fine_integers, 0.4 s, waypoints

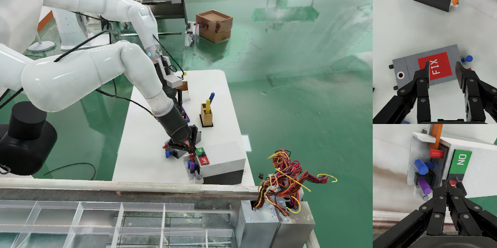R 600 -124 175, 40 11 -91, 79 46 40, 0. L 519 80 167, 33 -42 -85, -79 -62 0, 36. Camera 623 -801 876, -5 77 -64, 100 6 -1
59996,-12353,17472,14352,24216,4362,0,51878,7999,16725,25256,-12250,7247,3573

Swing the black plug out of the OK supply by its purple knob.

59277,-13519,17031,14378,24225,4306,0,51865,7987,16724,25264,-12248,7248,3420
